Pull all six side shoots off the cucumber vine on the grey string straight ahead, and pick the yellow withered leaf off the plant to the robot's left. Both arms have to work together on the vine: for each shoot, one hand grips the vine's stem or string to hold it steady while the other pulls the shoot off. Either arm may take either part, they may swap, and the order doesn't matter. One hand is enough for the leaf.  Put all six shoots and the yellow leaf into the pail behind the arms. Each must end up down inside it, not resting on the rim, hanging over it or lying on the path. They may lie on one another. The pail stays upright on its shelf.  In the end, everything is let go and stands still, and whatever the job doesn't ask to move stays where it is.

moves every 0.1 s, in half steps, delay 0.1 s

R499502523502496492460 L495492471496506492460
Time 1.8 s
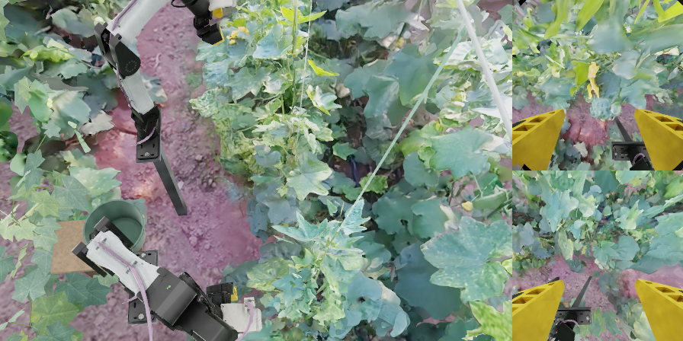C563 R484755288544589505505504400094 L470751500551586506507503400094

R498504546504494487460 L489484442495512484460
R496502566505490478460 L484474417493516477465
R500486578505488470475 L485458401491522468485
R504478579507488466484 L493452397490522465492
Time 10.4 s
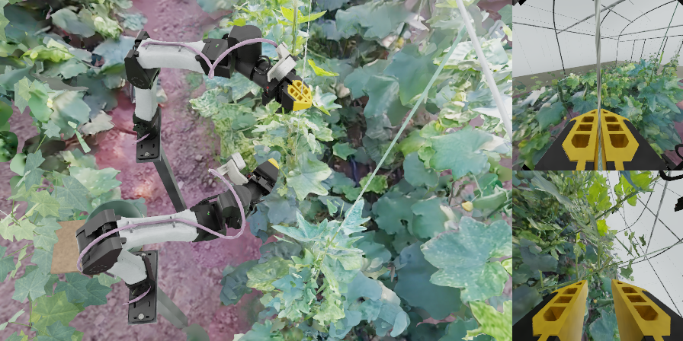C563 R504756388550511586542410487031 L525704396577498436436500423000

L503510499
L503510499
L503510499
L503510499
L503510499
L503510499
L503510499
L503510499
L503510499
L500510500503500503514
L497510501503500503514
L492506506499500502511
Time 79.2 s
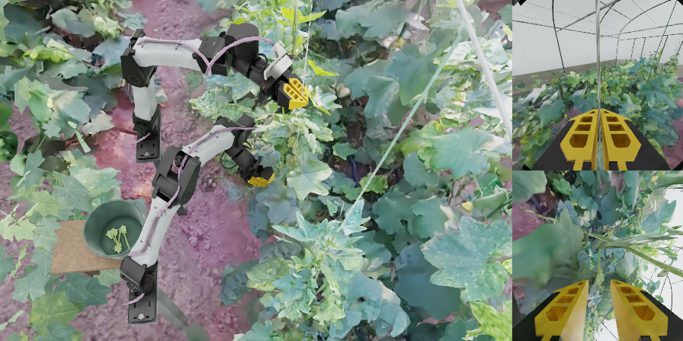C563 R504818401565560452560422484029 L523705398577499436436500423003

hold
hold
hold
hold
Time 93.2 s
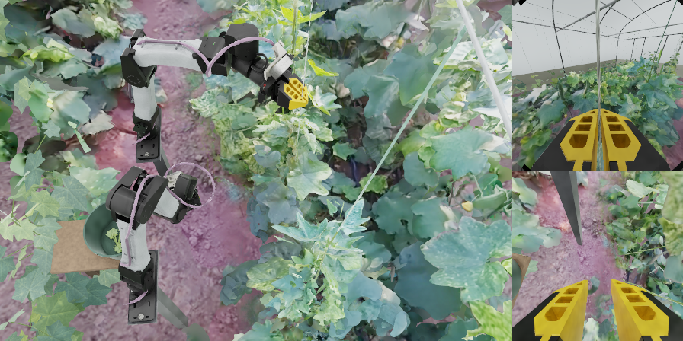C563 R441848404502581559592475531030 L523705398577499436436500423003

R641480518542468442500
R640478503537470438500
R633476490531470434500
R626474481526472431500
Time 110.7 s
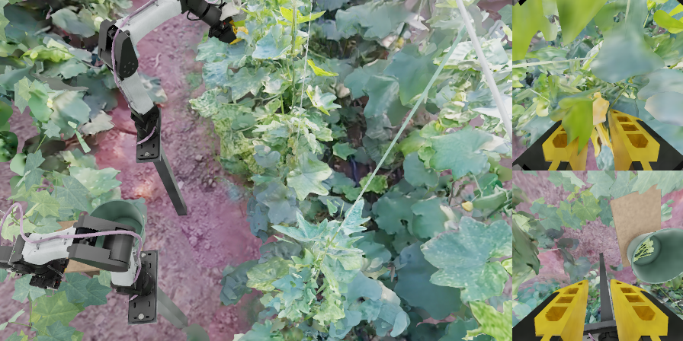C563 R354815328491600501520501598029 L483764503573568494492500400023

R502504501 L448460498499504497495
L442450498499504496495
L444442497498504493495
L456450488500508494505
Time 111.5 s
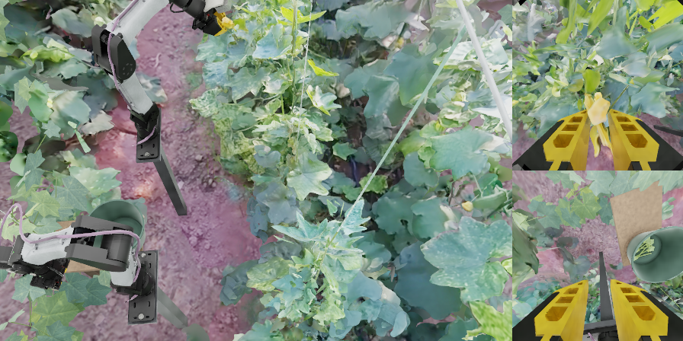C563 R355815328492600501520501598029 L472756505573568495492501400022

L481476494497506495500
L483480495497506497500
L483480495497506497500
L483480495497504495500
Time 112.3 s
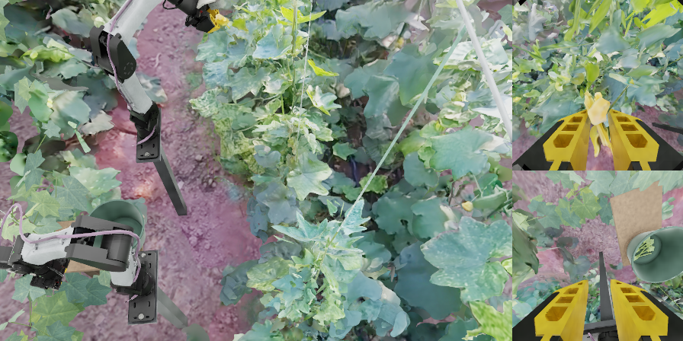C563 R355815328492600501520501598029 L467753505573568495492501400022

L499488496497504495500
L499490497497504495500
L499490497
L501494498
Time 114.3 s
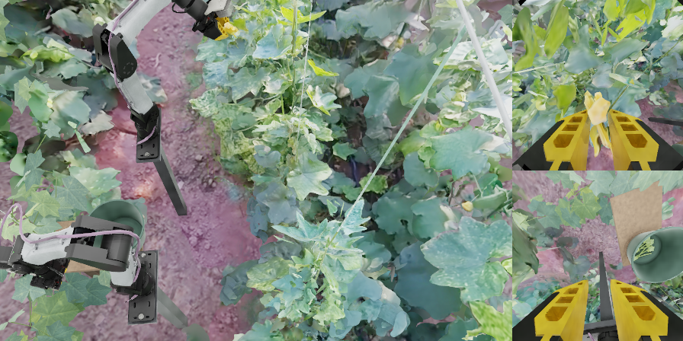C563 R355815328492600501519501598029 L476755493570568479473498404022

L553562418498524518500
L553564408500526519500
L551568399502528520500
L545570386502530520500
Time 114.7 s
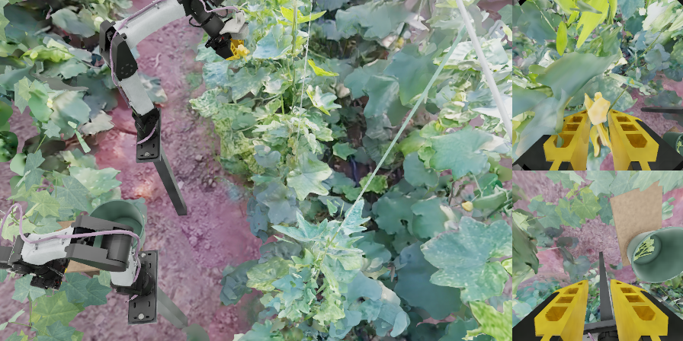C563 R355815328492600501519501598029 L485763476560572465456494411022

L538574376504532520500
L528576366508532519500
L518578357510534520500
L506580351513536519500
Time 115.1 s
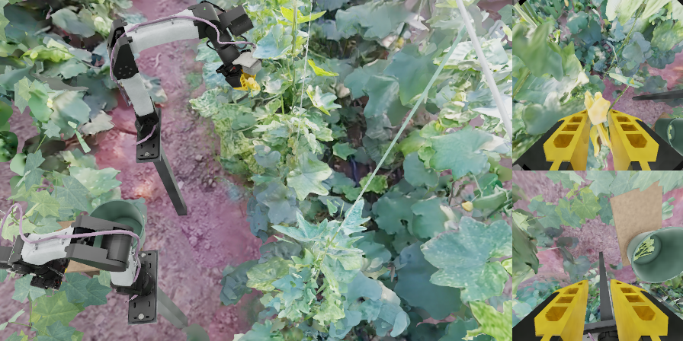C563 R355815328492600501519501598029 L490772452544577453436490424022

L492582346514536517500
L476586345515536518500
L459586344519536514500
L444584346519538512500
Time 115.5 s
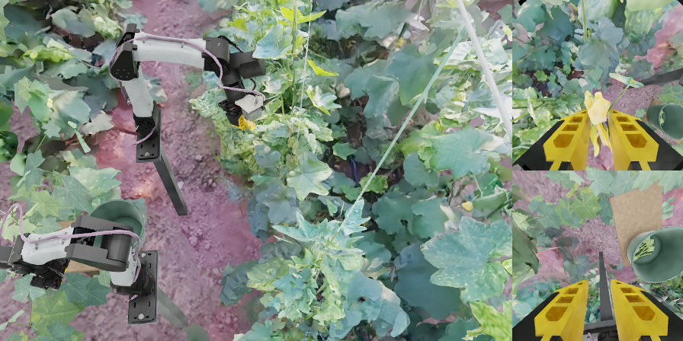C563 R355815328492600501519501598029 L486783423523582448418487444022

L427584349522538509500
L413584357523538507500
L398586367523538505500
L387586380522538503500
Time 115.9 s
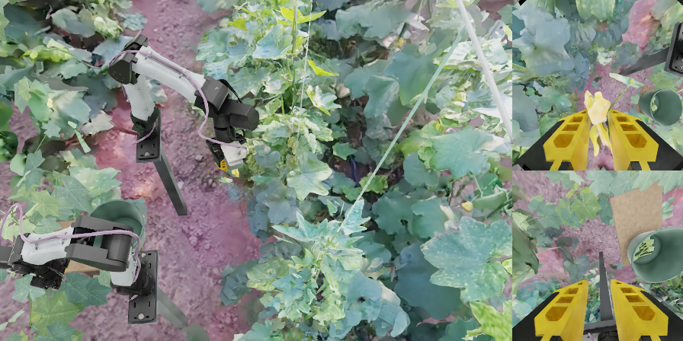C563 R355815328492600501519501598029 L470794396504587451406486469022

L375584393523536499500
L366580407522536497500
L361578422523536493500
L358576438522536490500
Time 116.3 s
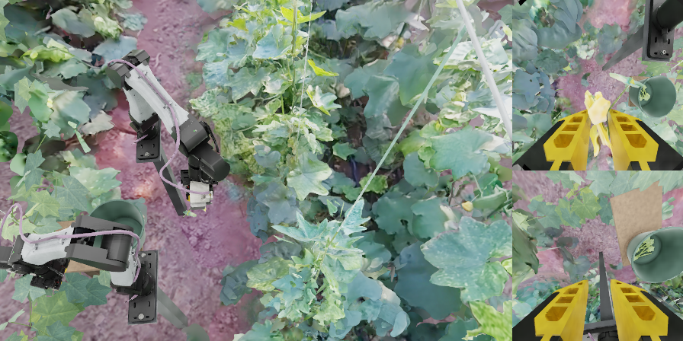C563 R355815328492600501519501598029 L445805377490591460401487495022

L357576454520534490500
L358572471519534487500
L362568485517532486500
L368566498514530483500
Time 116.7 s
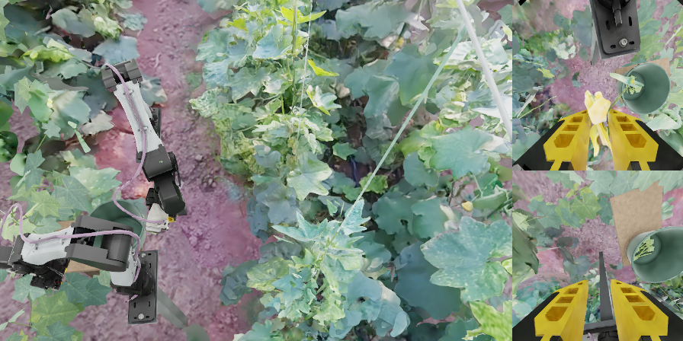C563 R355815328492600501519501598029 L418815370484594471403489520021

L376562509512528483500
L385560518512528483500
L396556523510526482500
L406552531508524482500
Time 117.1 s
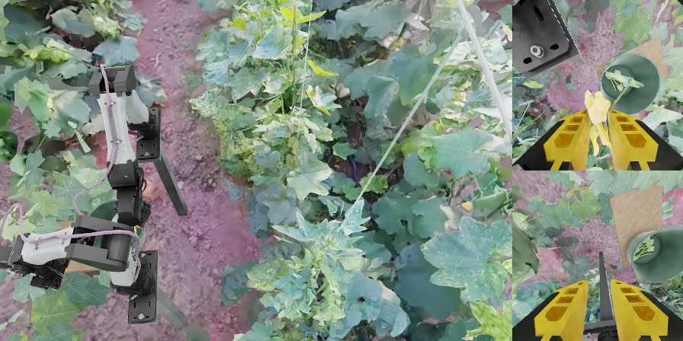C563 R355815328492600501519501598029 L396822371483596479409493540021

L416550538506520481500
L428546540505518483500
L440542537503516484500
L453538535503512484500
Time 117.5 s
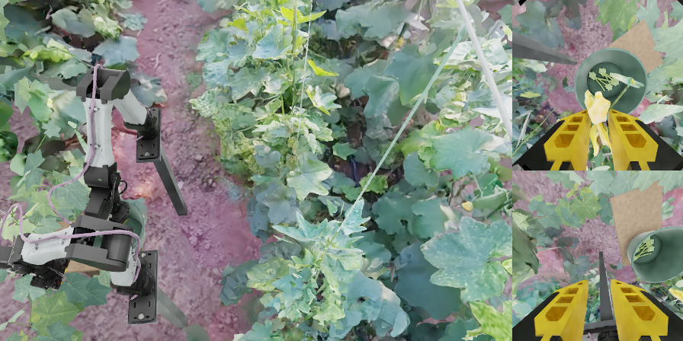C563 R355815328492600501519501598029 L380828376485597484416496554021

L464532535503510484500
L474528529502508486500
L486526525502504488500
L497522522502500488500
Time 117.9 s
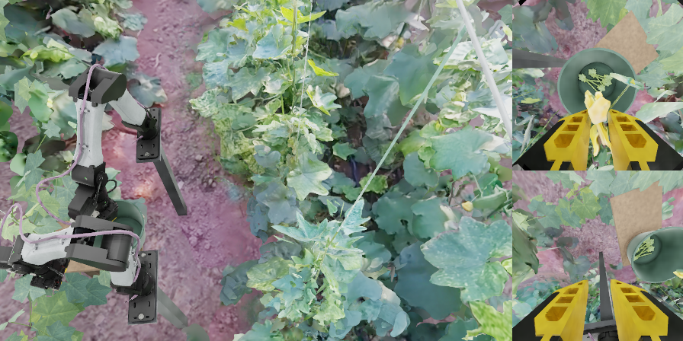C563 R355815328492600501519501598029 L373830380486598485421498561021

L507520517502498488500
L510516514501498490500
L513516512501496490500
L512516514503496490500
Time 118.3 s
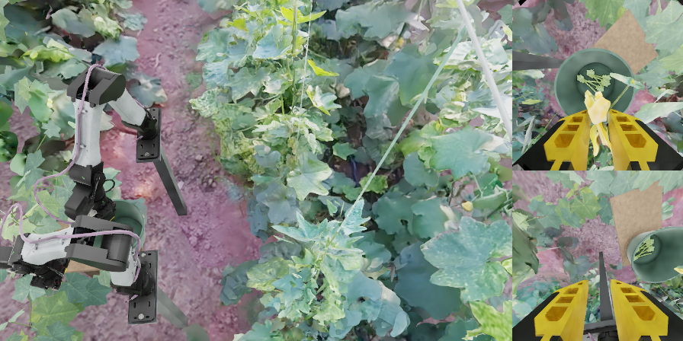C563 R355815328492600501519501598029 L372831380486598484421499561021

L512516514503496490500
L512516514503498490500
L510514514503498490500
L508508509502498494500
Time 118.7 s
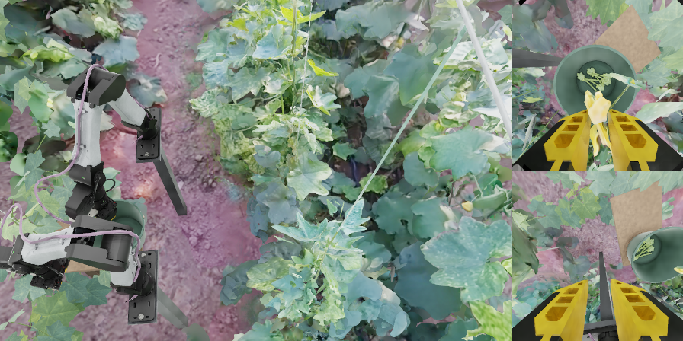C563 R355815328492600501519501598029 L373832382489598485420500561021

L503502503
hold
hold
hold
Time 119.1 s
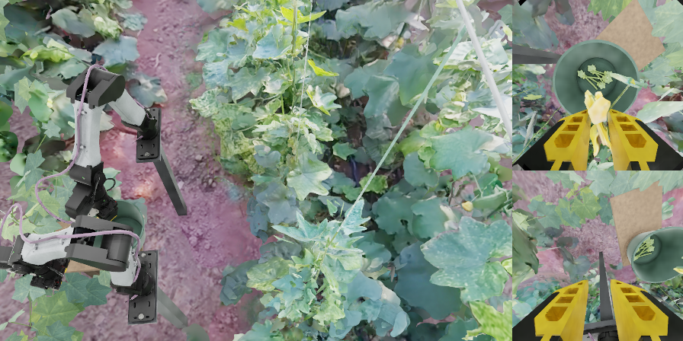C563 R355815328492600501519501598029 L373833382491599485420501560021

L503528503
L506558508
L508564509
L506572502
L500570487493502502500
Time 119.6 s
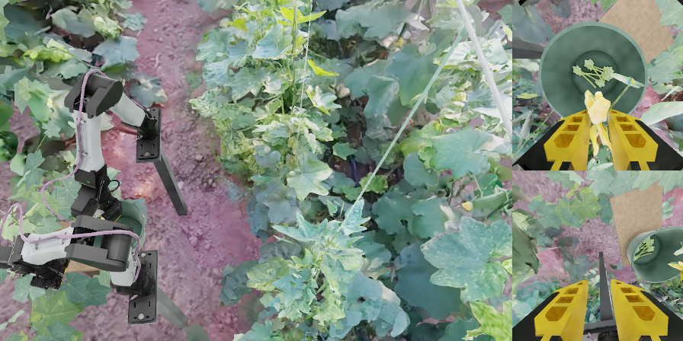C563 R355815328492600501519501598029 L375843386492599489420500560021

L495560482491502503500
L497566482491502503500
L496568480491502503500
L496560480491502503500
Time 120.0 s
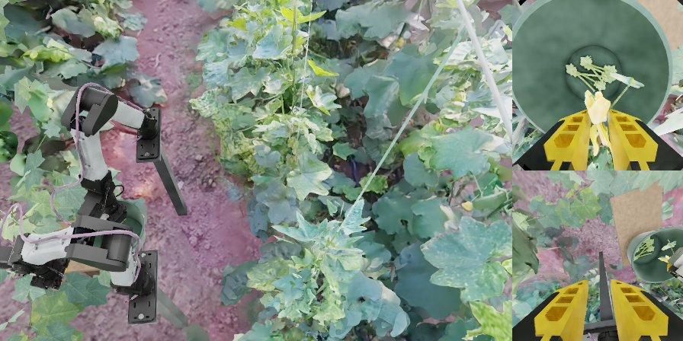C563 R355815328492600501519501598029 L375855386492599488420501560021

L497556482493502502500
L495550482491502503500
L495534482492502504525
L497516484493502502525
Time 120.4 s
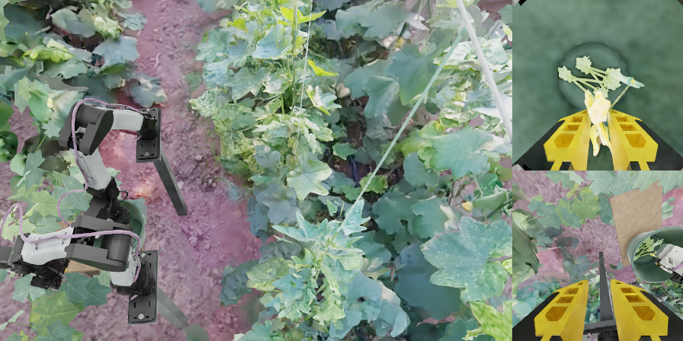C563 R355815328492600501519501598029 L375864386492599488420501560030

L497500484493502502515
L498498487
L501498490
L502498494
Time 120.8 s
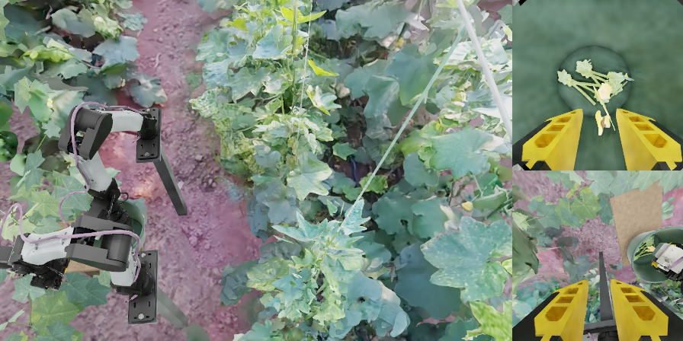C563 R355815328492600501519501598029 L374864385491598485420501560045

L501450496
L501404496
L499360496
L501340496
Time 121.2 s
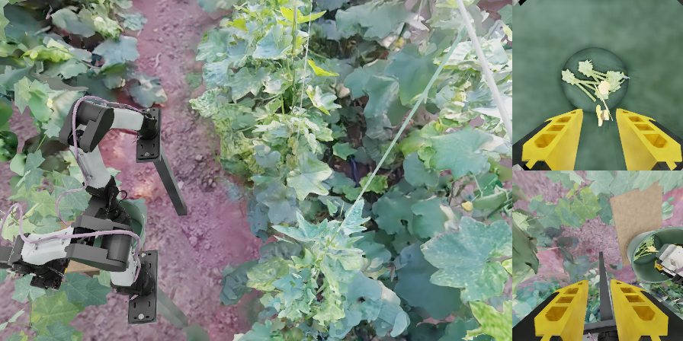C563 R355815328492600501519501598029 L374853383490598483420502560045

L504394508
L507450517509500497500
L511492525514500496500
L510500520512500495500
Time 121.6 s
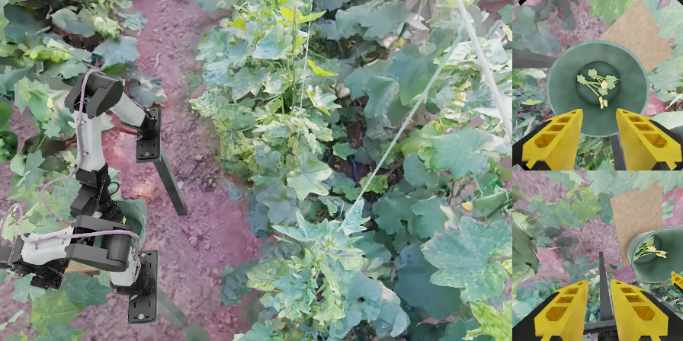C563 R355815328492600501519501598029 L374840383490598482420502560045

L505498510505500497500
L503496503
L501496498
L499496496
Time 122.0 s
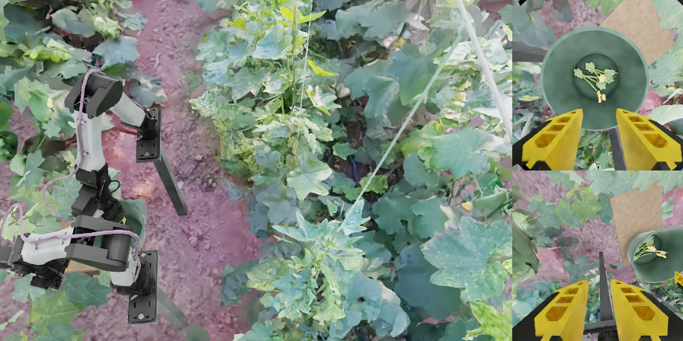C563 R355815328492600501519501598029 L374841384491598485420502560045

L500494494
L498494493
L498496493
L499496496
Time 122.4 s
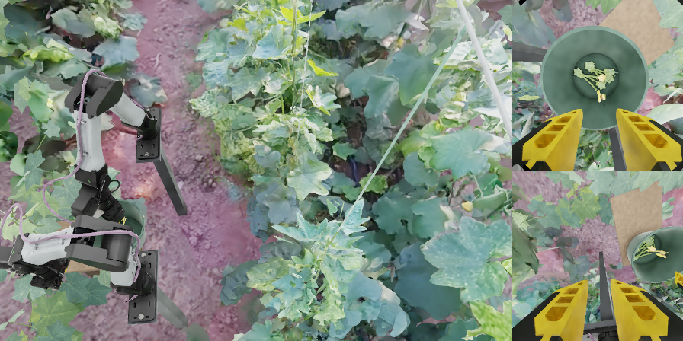C563 R355815328492600501519501598029 L374841384491599486420501560045

L499498496
L499498496
L499498496
hold
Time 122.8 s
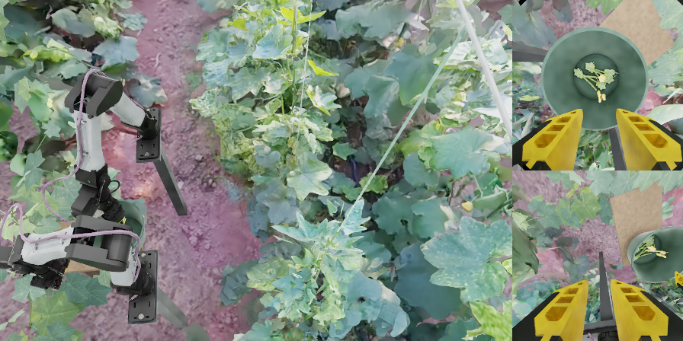C563 R355815328492600501519501598029 L374840384491599485420502560045

hold
hold
hold
hold
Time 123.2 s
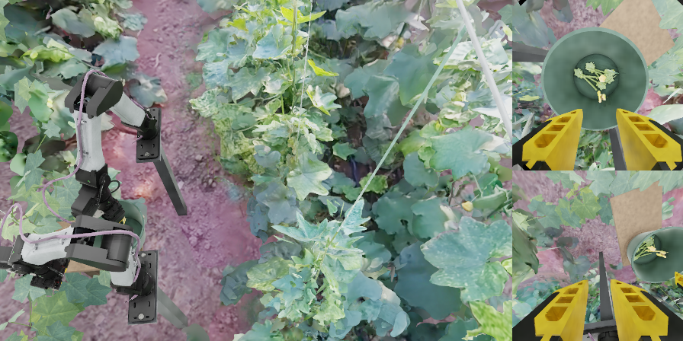C563 R355815328492600501519501598029 L374840384491599485420502560045

hold
hold
hold
hold
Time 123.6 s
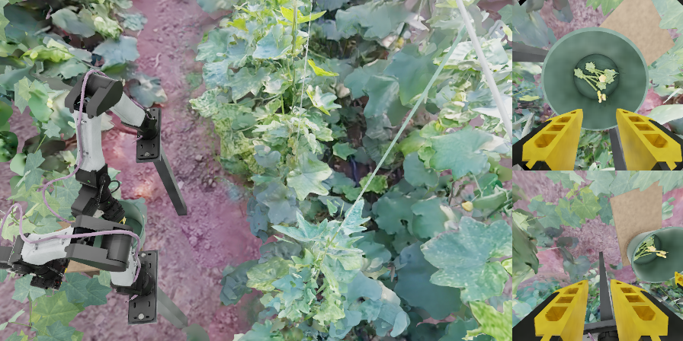C563 R355815328492600501519501598029 L374840384491599485420502560045

done
